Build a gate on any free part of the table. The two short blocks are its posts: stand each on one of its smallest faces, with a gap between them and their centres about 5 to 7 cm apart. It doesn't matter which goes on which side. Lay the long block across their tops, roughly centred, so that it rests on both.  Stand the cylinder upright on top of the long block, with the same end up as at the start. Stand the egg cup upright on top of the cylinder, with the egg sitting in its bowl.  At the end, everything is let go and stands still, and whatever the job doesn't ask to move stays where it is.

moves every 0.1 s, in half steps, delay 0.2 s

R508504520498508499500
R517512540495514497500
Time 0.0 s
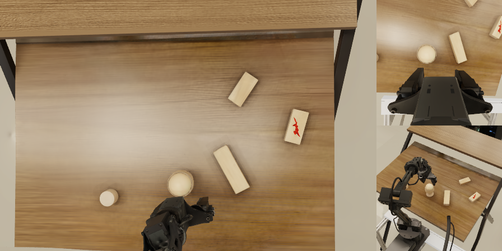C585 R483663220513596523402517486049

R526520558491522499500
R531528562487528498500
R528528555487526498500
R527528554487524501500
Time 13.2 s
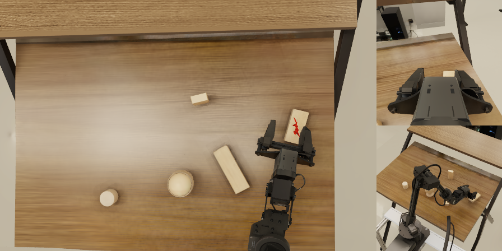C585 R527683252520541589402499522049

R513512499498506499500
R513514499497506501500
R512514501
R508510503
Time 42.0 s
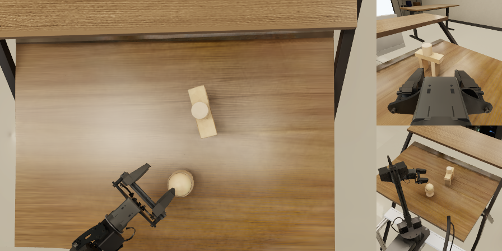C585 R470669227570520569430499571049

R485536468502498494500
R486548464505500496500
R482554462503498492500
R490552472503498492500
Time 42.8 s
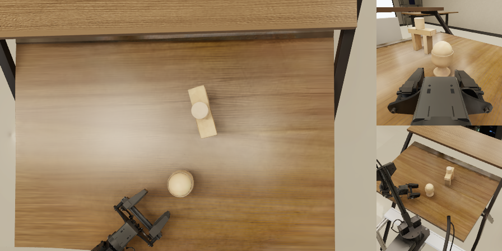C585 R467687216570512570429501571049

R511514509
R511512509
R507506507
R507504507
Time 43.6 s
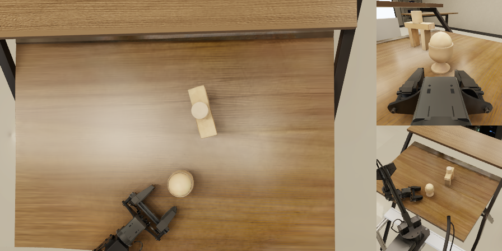C585 R470691218570511570429500571049

R503502502
hold
hold
R513504513
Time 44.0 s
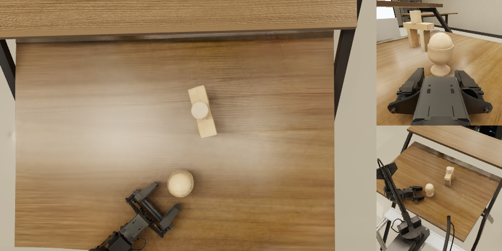C585 R471691219570511570429500571049

R523506523
R524504518
R522502514
R519504515
R519504515
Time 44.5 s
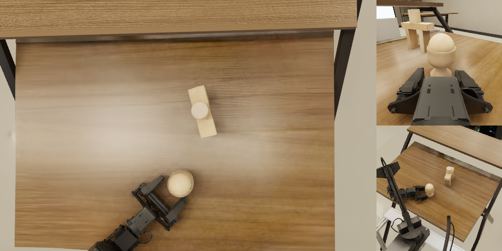C585 R474691223570511571429500570049

R512502511
R512502508
R512504508
R512502511
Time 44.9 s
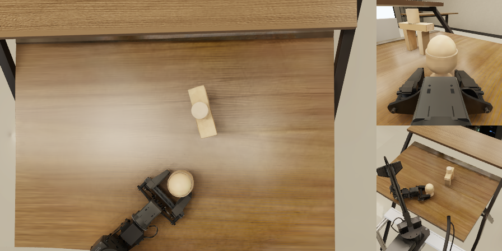C585 R477692225570511570429500571049

R513502509
R512502508
R507502504
hold
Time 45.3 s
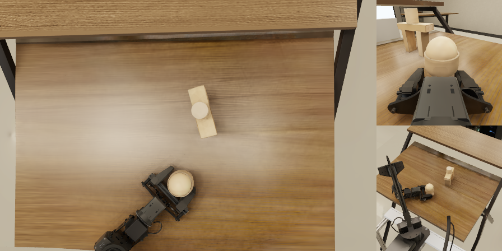C585 R479692227570511570429500571049

R501500498498500499460
R501500498498500499460
R500502500498500499460
R500500500498500499460
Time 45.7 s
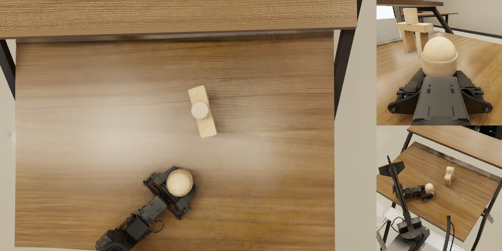C585 R479692227570511570429500571041

R500500500498500499460
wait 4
R499476502
R498452503501500498490
R502422511
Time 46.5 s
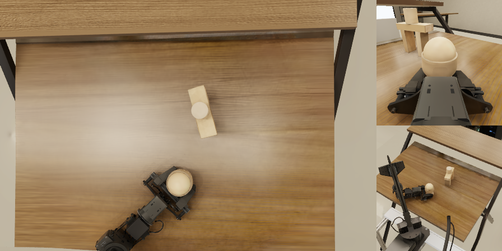C585 R479692227570511570429502571041

R504404519506502502490
R509396540508502503490
R511400555508500506490
R521412569507502507490
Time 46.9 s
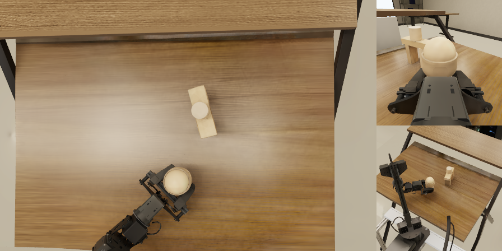C585 R480677231569512571428505569041

R523420580507504507490
R526442580507504504490
R527460575506504502490
R522474558
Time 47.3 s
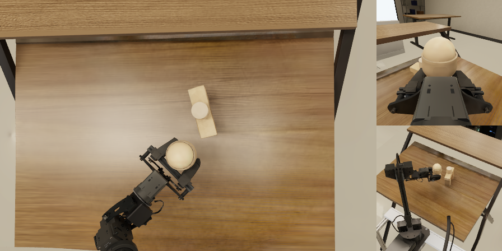C585 R484663247569512571428503569041

R517482550
R513490545
R512490539
R509498530
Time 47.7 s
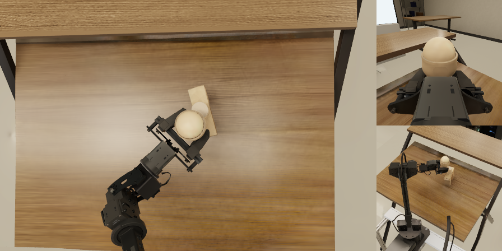C585 R487661256570512571429502570041

R504504522505502503490
R503506517
R502506508
R502504504
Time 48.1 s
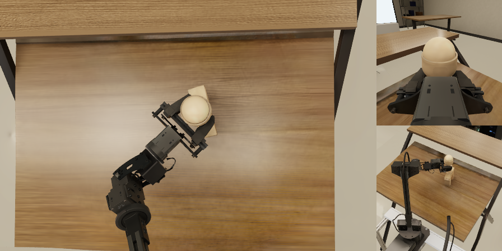C585 R489663260570513570429502570041

R501506503504500498490
R502508501
R503508499
hold
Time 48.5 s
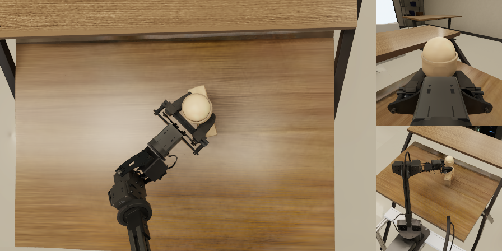C585 R489665260570512571429502570041

hold
hold
hold
hold
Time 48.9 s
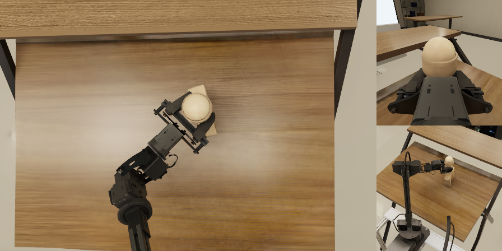C585 R489665260569512571428501570041

hold
hold
R500500500500502500514
R500500500500502500509
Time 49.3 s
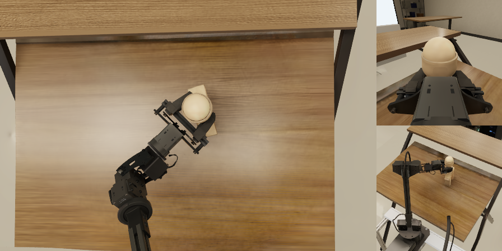C585 R489665260570511571428501570041

R500498500500502500508
R500496500
hold
hold
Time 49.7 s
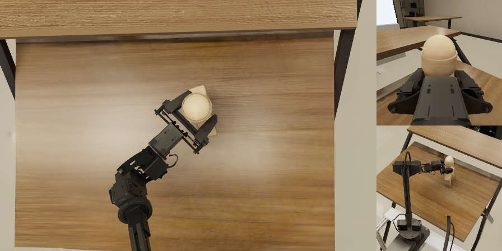C585 R489666260570511571429502570048

hold
R483492489502498501500
R469486477502496504500
R457484464
R454482457500496500500
R462488467
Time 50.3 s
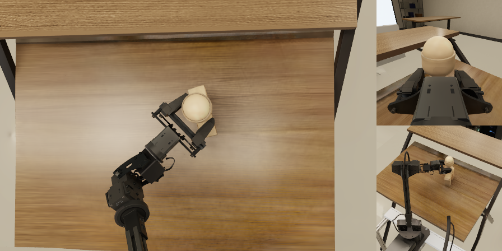C585 R486664257570511570429500571048

R467478471
R468466469
R471462476
R475466483
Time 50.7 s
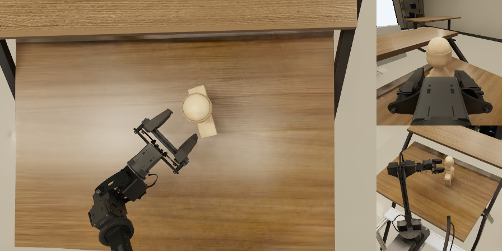C585 R480660251570511571429500570048

R487480491
R492490494
R495496497
R497496498
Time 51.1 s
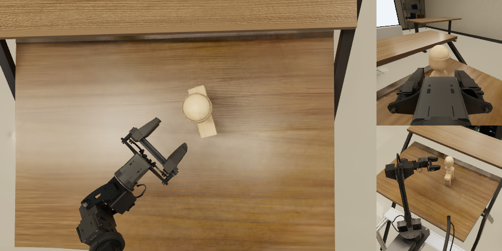C585 R477657249569511571428501570048

R497496498
R497496498
R496498499
hold
hold
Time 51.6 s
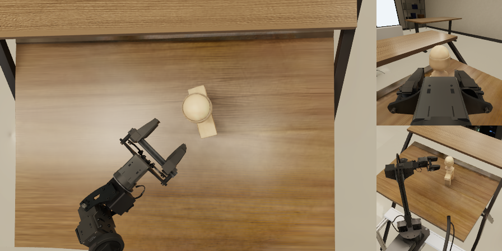C585 R477656249569511571428501569048

hold
hold
hold
hold
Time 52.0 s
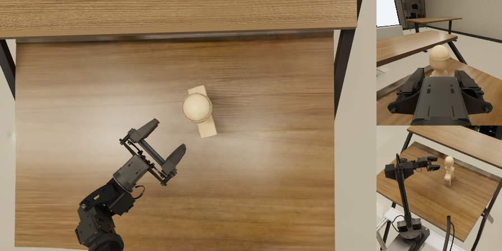C585 R477656248569511571428501569048

hold
hold
hold
hold
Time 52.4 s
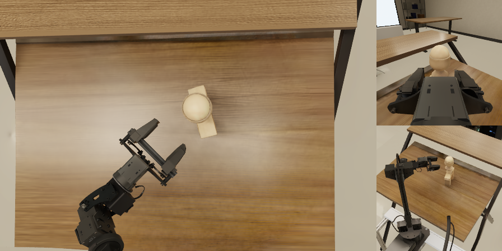C585 R477656249569511571428501569048

hold
hold
hold
hold
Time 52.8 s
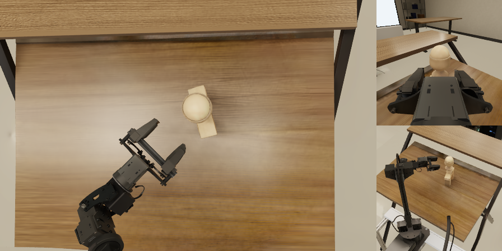C585 R477656249569511571428501569048

done
